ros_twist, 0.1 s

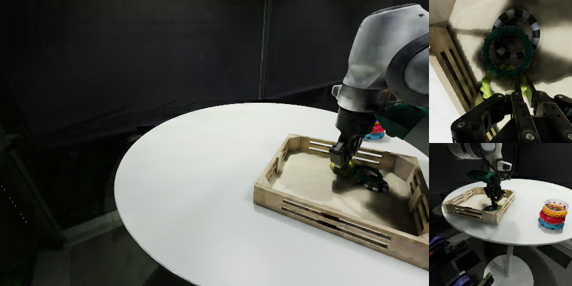R 494 87 18, 1 0 -100, -11 99 0, 14. Camera 281 573 350, 76 -43 -48, -51 -86 -5

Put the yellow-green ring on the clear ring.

twist: {linear: {x: 0.053, y: 0.045, z: 0.026}, angular: {x: 0.00, y: 0.00, z: 0.00}}
gripper: {position: 0.000}
